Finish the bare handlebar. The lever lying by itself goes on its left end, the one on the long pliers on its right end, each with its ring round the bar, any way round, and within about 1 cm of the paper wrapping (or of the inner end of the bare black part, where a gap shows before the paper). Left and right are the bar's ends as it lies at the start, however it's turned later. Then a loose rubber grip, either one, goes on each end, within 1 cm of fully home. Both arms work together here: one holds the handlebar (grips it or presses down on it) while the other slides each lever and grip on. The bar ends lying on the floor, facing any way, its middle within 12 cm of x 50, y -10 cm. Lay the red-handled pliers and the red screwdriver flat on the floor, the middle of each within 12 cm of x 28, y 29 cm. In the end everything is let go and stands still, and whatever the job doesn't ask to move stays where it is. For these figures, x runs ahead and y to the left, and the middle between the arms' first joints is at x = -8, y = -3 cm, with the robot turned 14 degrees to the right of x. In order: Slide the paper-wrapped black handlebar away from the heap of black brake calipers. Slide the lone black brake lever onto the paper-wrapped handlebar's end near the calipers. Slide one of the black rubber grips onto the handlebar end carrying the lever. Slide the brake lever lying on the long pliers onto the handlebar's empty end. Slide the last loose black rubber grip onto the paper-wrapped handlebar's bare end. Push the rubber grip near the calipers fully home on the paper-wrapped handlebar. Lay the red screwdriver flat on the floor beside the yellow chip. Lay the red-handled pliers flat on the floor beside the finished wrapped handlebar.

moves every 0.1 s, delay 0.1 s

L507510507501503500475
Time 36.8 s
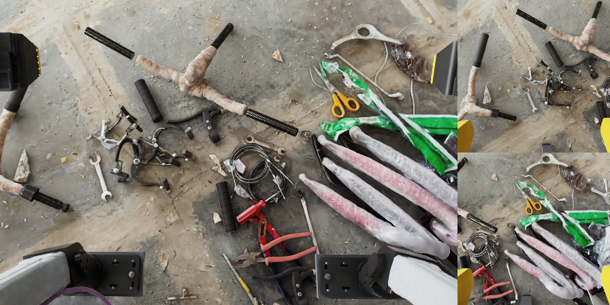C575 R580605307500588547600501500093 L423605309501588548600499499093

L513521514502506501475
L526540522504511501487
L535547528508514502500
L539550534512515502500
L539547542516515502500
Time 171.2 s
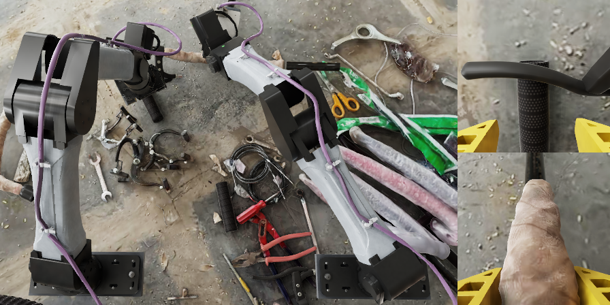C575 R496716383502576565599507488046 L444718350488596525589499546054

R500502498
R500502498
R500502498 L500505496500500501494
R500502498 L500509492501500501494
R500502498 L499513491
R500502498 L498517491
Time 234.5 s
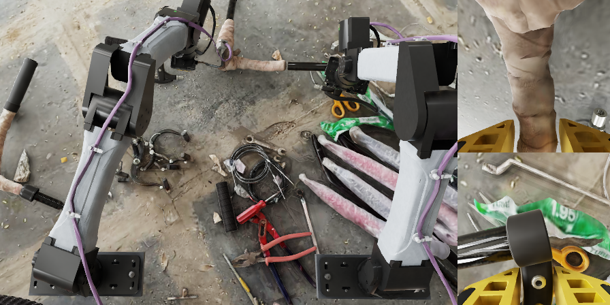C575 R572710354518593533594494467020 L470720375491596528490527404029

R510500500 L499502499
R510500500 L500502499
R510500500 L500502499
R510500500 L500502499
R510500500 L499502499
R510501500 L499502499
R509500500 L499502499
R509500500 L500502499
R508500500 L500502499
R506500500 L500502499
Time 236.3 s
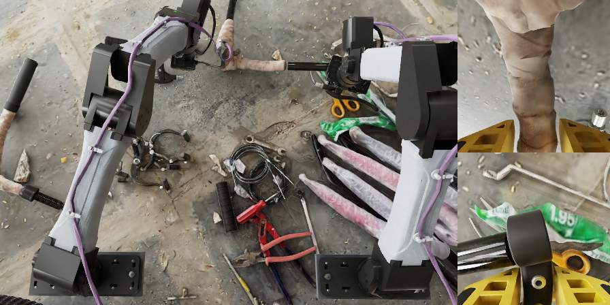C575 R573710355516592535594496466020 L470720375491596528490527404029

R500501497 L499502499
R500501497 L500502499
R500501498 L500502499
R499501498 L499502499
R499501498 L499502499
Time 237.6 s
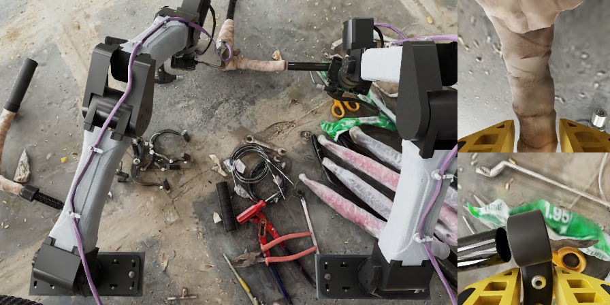C575 R573710354518593533594495465020 L470720375491596528490527404029

R500499501 L499502499
L499502499
L499502499
L500502499
L500502499
L500502499
L499502499
L499502499
R500498501 L499502499
R500498502 L500502499
R500498502 L500502499
R500498503 L500502499
R499498503 L499502499
R499498503 L499502499
R500498502 L499502499
R500498502 L500502499
R500498502 L500502499
R500498501 L499502499
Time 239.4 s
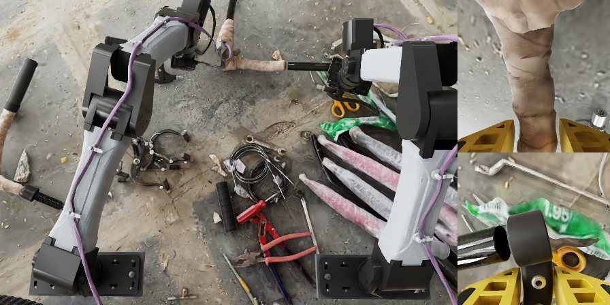C575 R573710354518593533594495465020 L470720375491596528490527404029

R500498501 L499502499
R500498501 L499502499
L500502499
L500502499
L500502499
L499502499
L499502499
L499502499
R500497503 L500502499
R499495505 L500502499
R499495505 L500502499
R499495505 L499502499
R500496503 L499502499
R500497502 L499502499
R500498501 L500502499
R500498502 L500502499
R500498502 L499502499
R500497502 L499502499
R500497502 L499502499
R500497502 L500502499
R500498502 L500502499
R500498502 L500502499
R500498502 L499502499
R500498502 L499502499
R500498501 L499502499
L500502499
L500502499
L500502499
R499497502 L499502499
R499496503 L499502499
R500496504 L499502499
R500497502 L500502499
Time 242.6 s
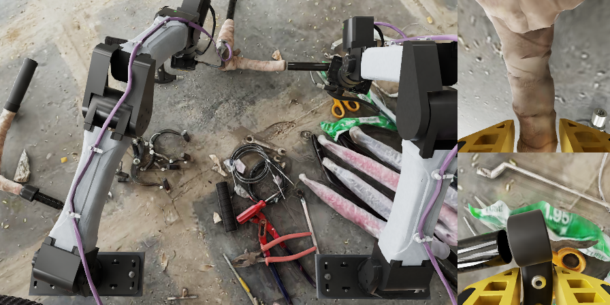C575 R573710355518593533594495465020 L470720375491596528490527404029

R500500498 L500502499
R500502496 L499502499
R500502496 L499502499
R500502496 L499502499
R500502496 L500502499
R501502496 L500502499
R500502496 L499502499
R500502496 L499502499
R500502497 L499502499
R500502498 L500502499
L500502499
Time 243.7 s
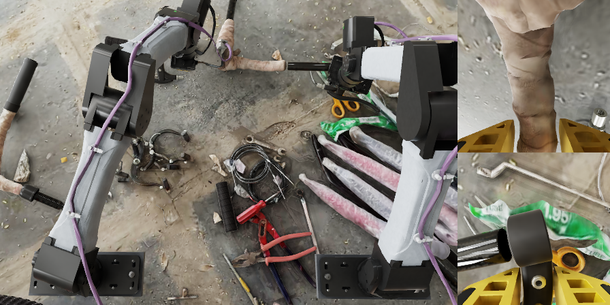C575 R573710354518593533594494465020 L470720375491596528490527404029

L500502499
L500502499
L499502499
L499502499
L499502499
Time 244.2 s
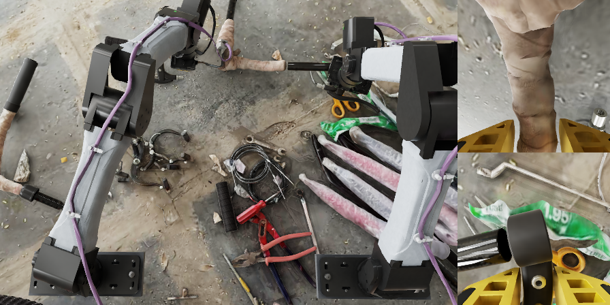C575 R573710354518593533594495465020 L470720375491596528490527404029

R495501500499498500490 L499502499
R490501500499497500490 L499502499
R487501500499496500490 L500502499
R484501500499495500490 L500502499
R487501500499496500490 L500502499
R492501500 L499502499
R495501500 L499502499
R495501500 L499502499
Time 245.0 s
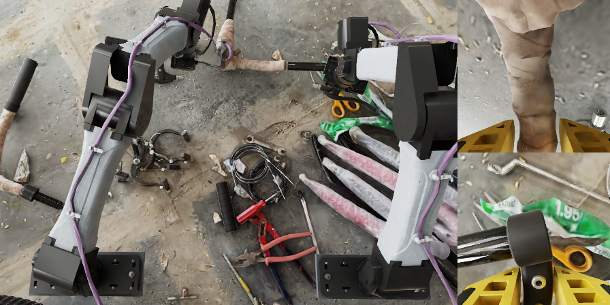C575 R571710354517593534594495468020 L470720375491596528490527404029

R495501500 L499502499
R495501500 L500502499
R495501500 L499502499
R495500500 L500502499
R496500500 L499502499
R497501500 L499502499
R498501500 L499502499
L499502499
L499502499
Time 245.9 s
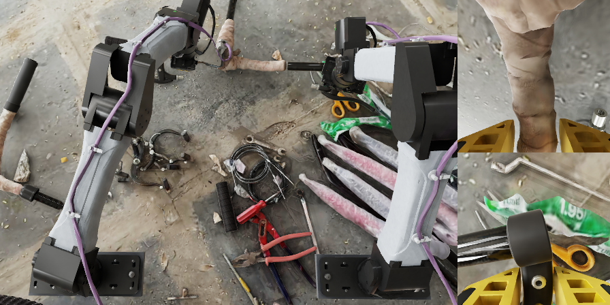C575 R570710354517593534595494469020 L470720375491596528490527404029

L499502499
R499502501500502496490 L499502499
R499504501500504492490 L499502499
R498504501500504489490 L499502499
R497505501500503487490 L499502499
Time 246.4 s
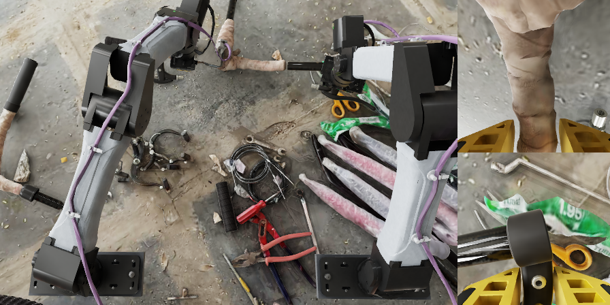C575 R569709354520592533595490469020 L470720375492596527490527404029

R496507501500503491490
R495509501500503494490
R494509501500504496490
R492510501501504497490
R487511502501504498490
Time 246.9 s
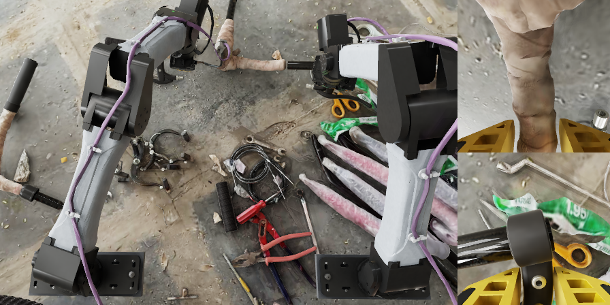C575 R566709355527591532594483470020 L470720375493596527490526404029

R483512502501504498490
R479513503501504498490
R478513502501504498490
R479514503505504498490
R481515503509504498490
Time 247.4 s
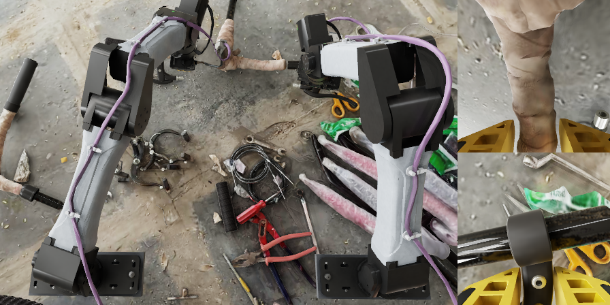C575 R556711356528591532594482470020 L470720374493596527490526404029

R480516504513503498490
R478517505515501498490
R477517506517501498490
R478516507518501498490
R479516507519502498490
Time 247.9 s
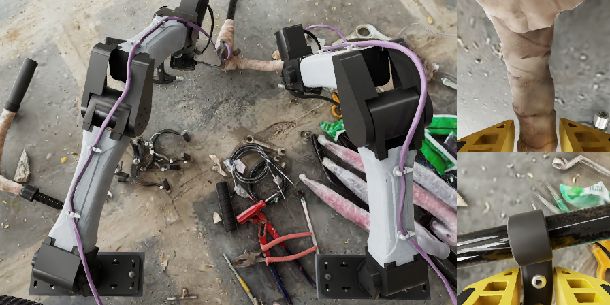C575 R547714357528585544594484471020 L470720374493596527490526404029

R480515507519502498490 L498501500
R484513507518503498490 L498501500
R489511507517504498490 L498501500
R495509506514504499490 L498501500
R501507505513505499490 L498501500
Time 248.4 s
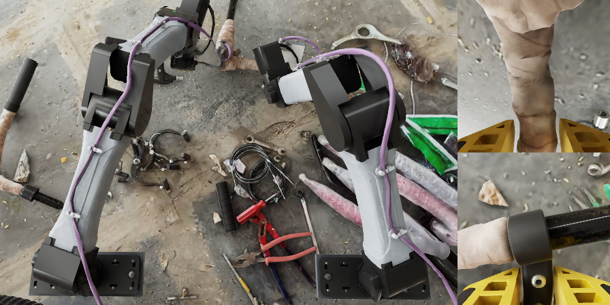C575 R538717359528578556595486472020 L470720374492596527490527404029

R502506504510504500490 L498501500
R502506504509504500490 L498501500
R502506503508504501490 L498501500
R502506503508504501490 L498501500
R502506503508504501490 L498501500
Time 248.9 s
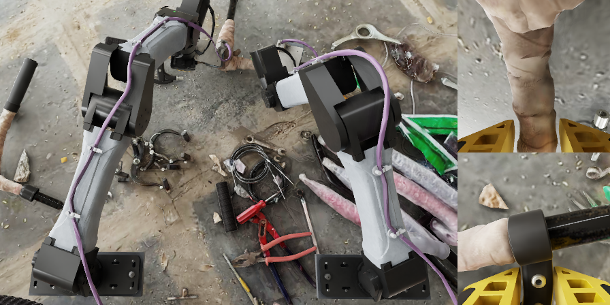C575 R538717359529576558595486471020 L470720374492596527490527404029

R502506503508504501490 L498501500
R502504503507503501490 L498502500
R502503502505502501490 L498502500
R502502502503501501490 L498502500
R502501501 L498502500
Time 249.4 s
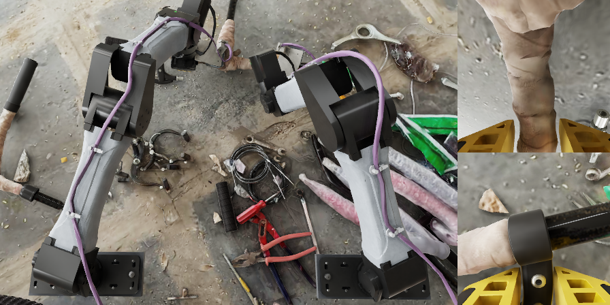C575 R538718360530573562594488468020 L471720374491596528490527404029

R502501501 L498502500
L497502500
L498502500
R501500500499500500527 L498502500
R501500500499500500527 L497502500
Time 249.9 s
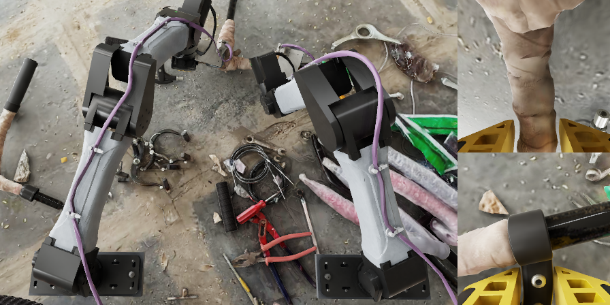C575 R538718360530572563594489468024 L471720374490596528490527404029

R501500500499500500522 L497502500
L498502501
L498502501
L498502501
R496490492 L498502501
R492480483 L499502500
R484463465 L500502500
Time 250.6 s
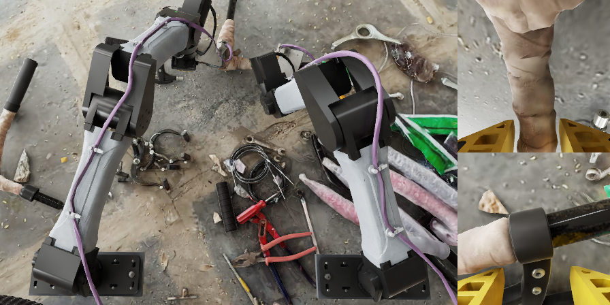C575 R538719358530573562594488468046 L471720374490596528490527404029

R475443452
R468437443500498502500 L500502500
R469443437499497503500 L500502500
R476466426494496503500
R483486417489494503500 L500502500
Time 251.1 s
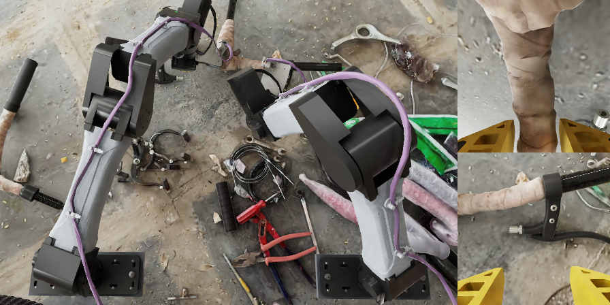C575 R525702340521574564597494475046 L471720374490596528490527404029

R484497413487492502500 L501502500
R481499412486490504500 L500502500
R477497414486488504500 L500502500
R477496415485486504500
R479497414484484503500 L501502500
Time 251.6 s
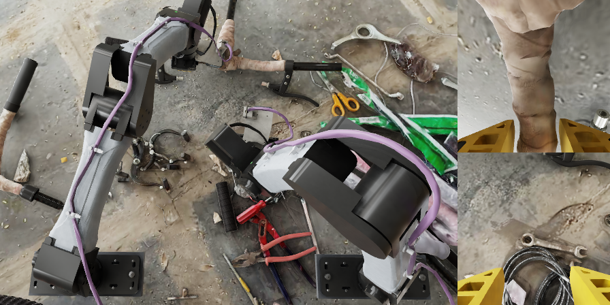C575 R511700305504583556600498494046 L471720374490596528490527404029

R481498413483483501500 L500502500
R482506415483482498500 L500502500
R484513417483481496500 L500502500
R493535447487487494500 L501502500
R503554477490492493500 L500502500
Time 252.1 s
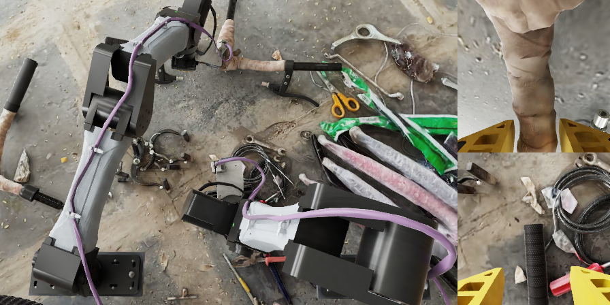C575 R497701277487589543598505520046 L471720374490596528490527404029

R510556498493498493500 L500502500
R503540508496499497500 L500502500
R492514508 L501502500
R489502505500498503500 L501502500
R497499501 L500502500
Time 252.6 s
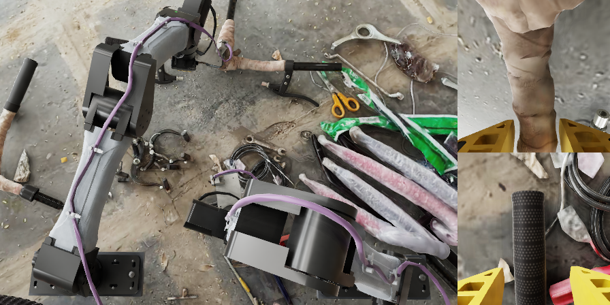C575 R499718275491593537597501522046 L471720374490596528490527404029

R504501499498498497500 L500502500
R506501498498498496500 L500502500
R506501498498498496500 L501502500
R507501498498498496500 L501502500
R506501499499499497500
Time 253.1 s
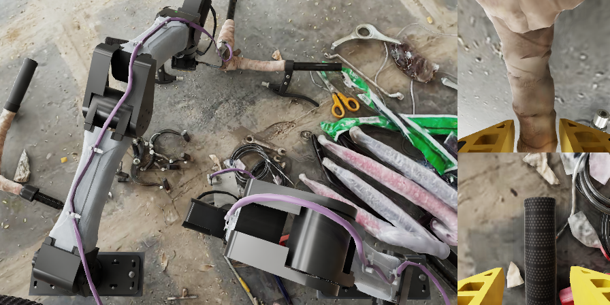C575 R497718275488592537597503524046 L471720374490596528490527404029

R505501499 L500502500
R504500499 L500502500
R503500499 L500502500
L500502500
L500502500
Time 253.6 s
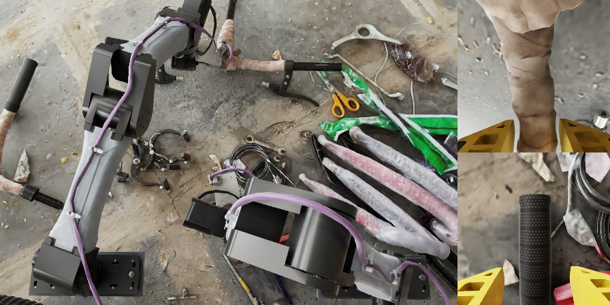C575 R498718275490593536597501524046 L471720374490596528490527404029

L500502500
L500502500
R500504500 L501502500
R502509500500501500500 L500502500
R502513501 L500502500
R501516503
R498515505 L501502500
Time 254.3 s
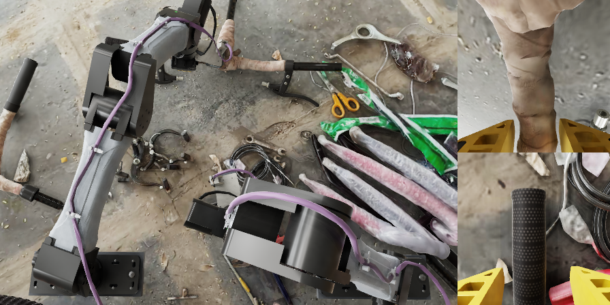C575 R500720274493593535597498524046 L471720374490596528490527404029

R494514507 L501502500
R493509506 L500502500
R494509505
R497510505
R498511505 L501502500
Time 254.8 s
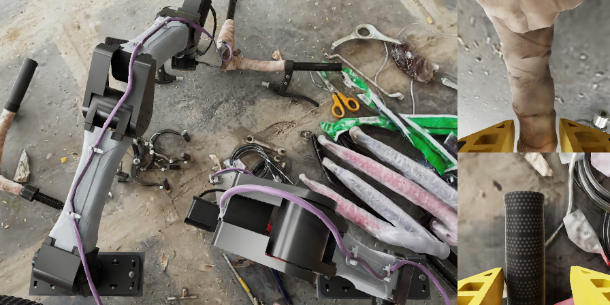C575 R499724276492593535597500524046 L471720374490596528490527404029

R499512505 L501502500
R500512505 L500502500
R498510505 L500502500
R498507504 L500502500
R497504502 L500502500
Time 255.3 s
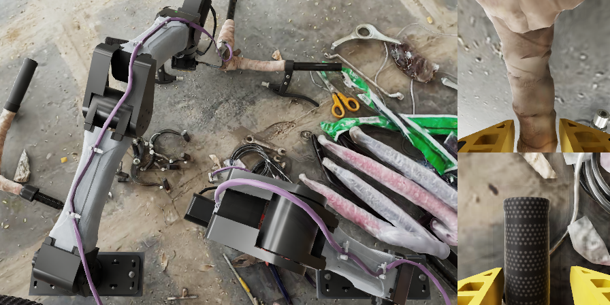C575 R499727277493593535597499523046 L471720374490596528490527404029

R498503502 L501502500
R498504501 L500502500
R498504501 L500502500
R498503501 L500502500
R498501501 L501502500
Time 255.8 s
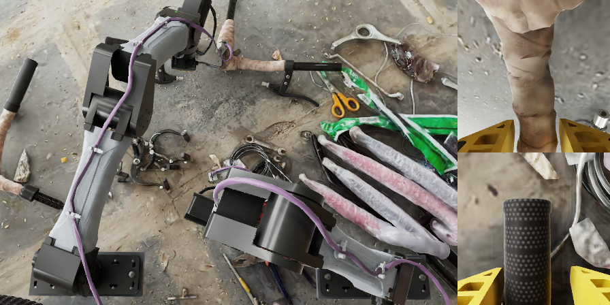C575 R499728277492593535597499524046 L471720374490596528490527404029

R498500501 L500502500
L500502500
L500502500
L501502500
L500502500
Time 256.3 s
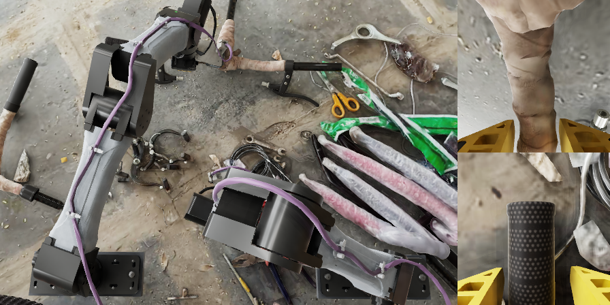C575 R498728278491593536597500524046 L471720374490596528490527404029

R501500500500501499460 L500502500
R501500500500501499460 L500502500
R502500500499501499470 L500502500
R502500500500500499469 L501502500
R501500500500501499469 L501502500
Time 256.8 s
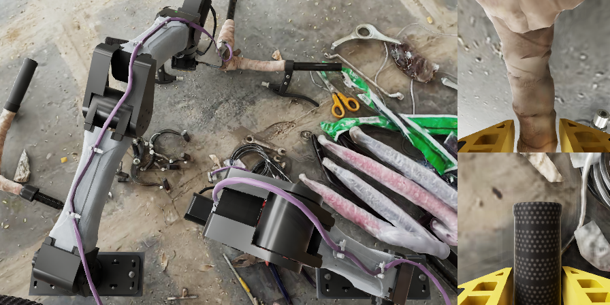C575 R498728278491593536597501524031 L471720374490596528490527404029

L501502500
L500502500
L500502500
R503500499 L500502500
R503500499 L500502500
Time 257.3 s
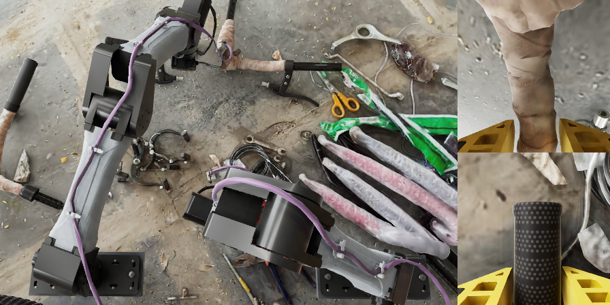C575 R497728278491593536597501524031 L471720374490596528490527404029

R503500499 L500502500
R503500499 L500502500
R502500500 L501502500
L501502500
L500502500
R502493498
R502487495
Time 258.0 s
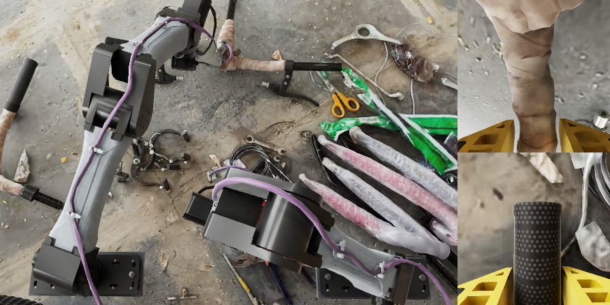C575 R498728278491593535597500523031 L471720374490596528490527404029

R503468488 L501502500
R504450483 L501502500
R501429478 L500502500
R500419477501499502490 L500502500
R514429501499495497490 L500502500
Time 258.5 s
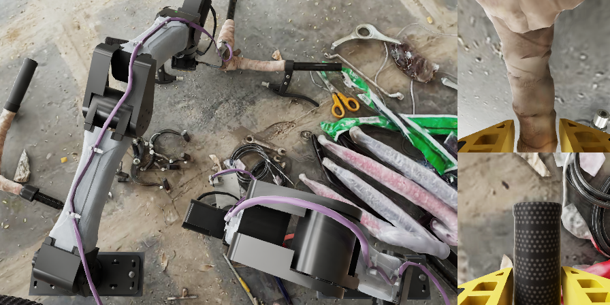C575 R497710272489593536597502523031 L471720374490596528490527404029

R530444525497491492490 L501502500
R550471546496488487490 L501502500
R560489554494484486490 L501502500
R561498548493479489490
R556498544494475493490 L500502500
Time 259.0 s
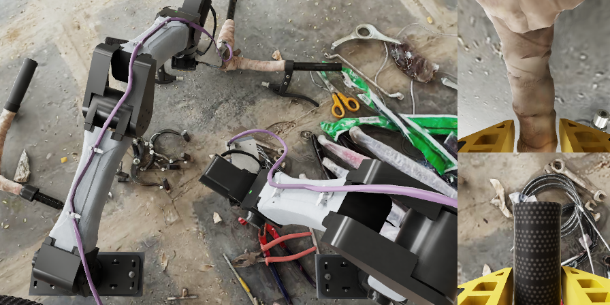C575 R512697289497594534597494524031 L471720374490596528490527404029

R553494540496472497490 L500502500
R551491540499470499490 L500502500
R550490541502467500490 L500502500
R548490544504465501490 L501502500
R544489552507462502490
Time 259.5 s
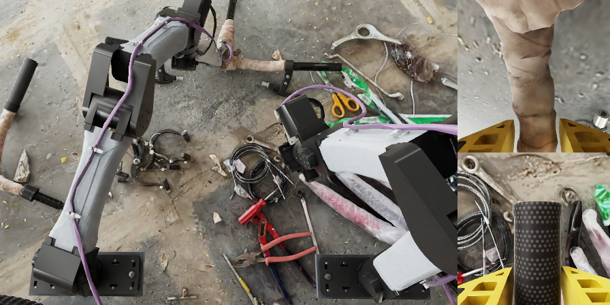C575 R543698304503597524590487541031 L471720374490596528490527404029

R540489560508460501490 L501502500
R536489571511457501490 L500502500
R535491575512455500490 L500502500
R538492570512453498490 L500502500
R539493567513452497490 L500502500
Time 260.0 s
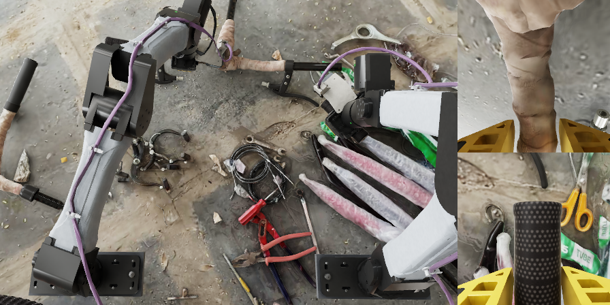C575 R567697326498596529570481568031 L471720374490596528490527404029

R539493564513451495490 L500502500
R540493563513450494490 L501502500
R534499559514451494490 L501502500
R528504556514453494490 L500502500
R505516537510463497490 L500502500
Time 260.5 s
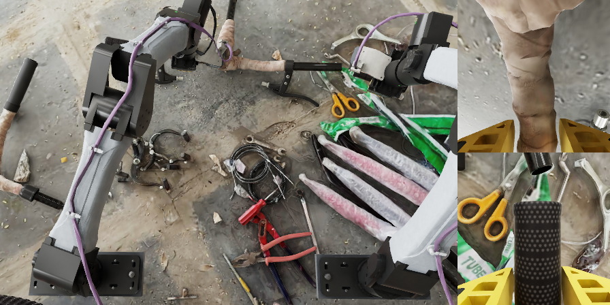C575 R589698352492592538529466589031 L471720374490596528490527404029

R486523522507473500490 L500502500
R477520510505482502490 L500502500
R476513510506487503490 L501502500
R481501515508490503490 L501502500
R485495516508492504490 L500502500
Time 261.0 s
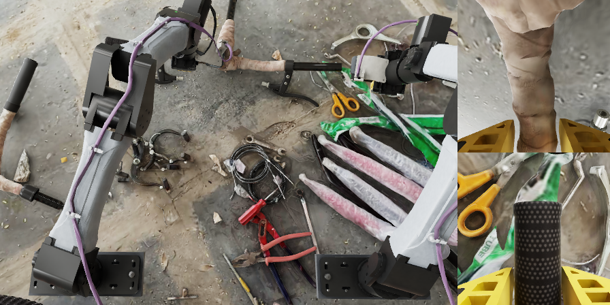C575 R591708355488593536508465593031 L471720374490596528490527404029

R487495513507493504490 L500502500
R487495512507494504490 L500502500
R488495512507494504490 L501502500
R487496512506494504490 L501502500
R488497509505495504490 L500502500
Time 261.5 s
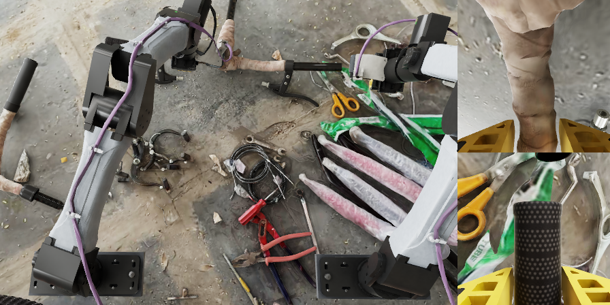C575 R590707357487592538506462592031 L471720374490596528490527404029

R490498506504496503490 L500502500
R494497505503497502490 L500502500
R498498503 L501502500
L501502500
L500502500
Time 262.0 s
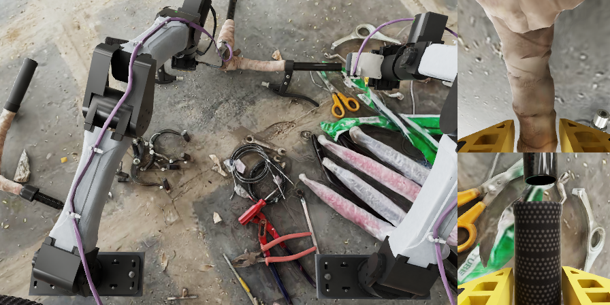C575 R587706359482589541503459591031 L471720374490596528490527404029

L500502500
L500502500
L500502500
L501502500
L501502500
L500502500
L500502500
L500502500
L501502500
L501502500
L500502500
L500502500
hold
R499501501 L500502500
R496502502 L501502500
R495502503 L500502500
R494502503 L501502500
R493501504 L500502500
R494499505 L501502500
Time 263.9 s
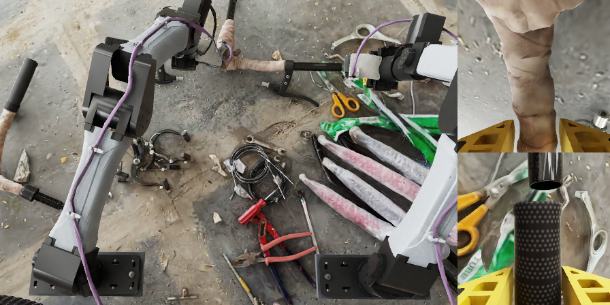C575 R586707359481590540502459591031 L471720374490596528490527404029

R496499505 L500502500
R498499504 L500502500
R499499504 L500502500
R500499504 L501502500
R500499504 L501502500
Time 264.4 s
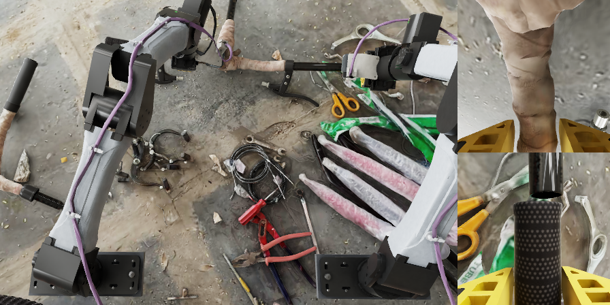C575 R585707359481590540502459591031 L471720374490596528490527404029

R500499504 L500502500
R500499503 L500502500
R500499502 L500502500
L500502500
L501502500
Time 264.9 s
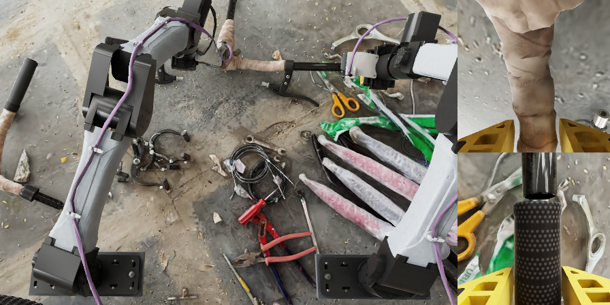C575 R585707360482589541503459591031 L471720374490596528490527404029

L501502500
L501502500
R500499502 L500502500
R500498504 L500502500
R500498504 L500502500
L500502500
R498502495 L501502500
R498504492 L501502500
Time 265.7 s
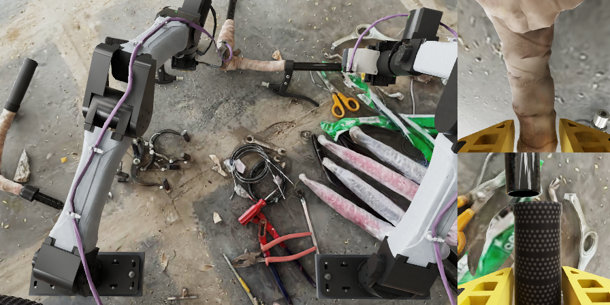C575 R585706362483589543503457590031 L471720374490596528490527404029

R498504492 L500502500
R498504492
R498504492 L500502500
R498504493 L500502500
R498504493 L501502500
R498504493 L500502500
R499503495 L500502500
R499501497 L500502500
L501502500
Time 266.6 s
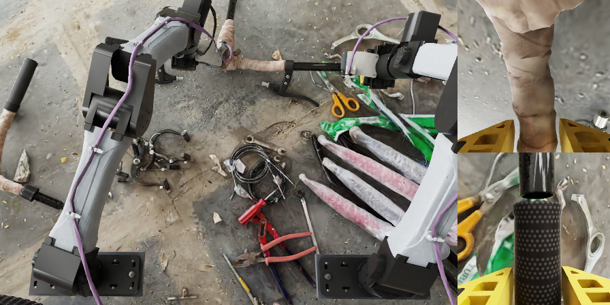C575 R585707360482589541503459591031 L471720374490596528490527404029

L501502500
R500497501 L501502500
R500496503 L500502500
R500496503 L500502500
R500496503 L500502500
R500497501 L501502500
R500498499 L501502500
hold
L500502500
L500502500
L500502500
L500502500
L501502500
L501502500
R500498501 L501502500
R500498501 L500502500
R501498501 L500502500
R500498501 L500502500
R500498501 L500502500
R500498501 L501502500
R501498501 L501502500
R501498501 L500502500
R500498501 L500502500
R500498501 L500502500
R500498501 L500502500
R500498501 L501502500
R500498501 L500502500
R500498501 L500502500
R501498501 L500502500
R500498501 L501502500
R500498501 L500502500
R500498501 L500502500
R500497503 L500502500
R500495505 L500502500
R500495505 L501502500
R501495506 L500502500
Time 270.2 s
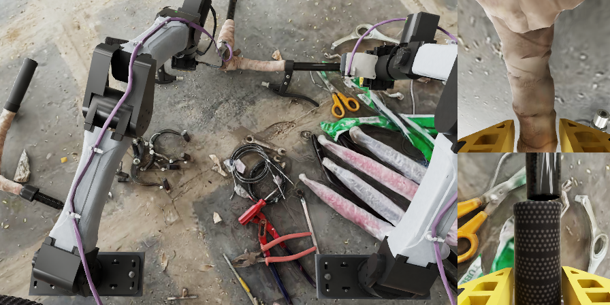C575 R585708359482590540503460592031 L471720374490596528490527404029

R501495505 L500502500
R501496504 L500502500
R501496505 L501502500
R501496505 L501502500
R501497505 L500502500
R501497504 L500502500
R501497504 L500502500
R501497504 L500502500
R501497504 L500502500
R501497504 L500502500
R501498504 L501502500
R501498503 L500502500
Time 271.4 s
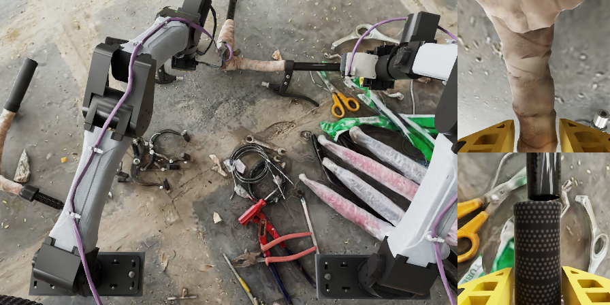C575 R585707359482590540503460592031 L471720374490596528490527404029

R501499503 L500502500
R500499502 L500502500
L501502500
L501502500
R500498503 L501502500
R500497504
R500497504 L500502500
R500497504 L500502500
